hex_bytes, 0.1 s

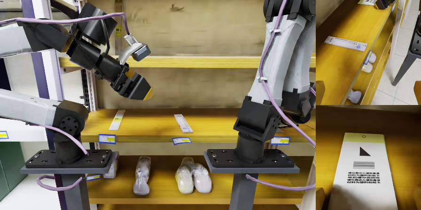R 421 269 664, 5 46 89, 100 -9 -2, 92. L -43 100 495, 74 54 41, 41 13 -90, 93. Camera 293, 0 29 96, 100 0 0

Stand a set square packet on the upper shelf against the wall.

7E07F780C80D7F481600C800800800800800800000
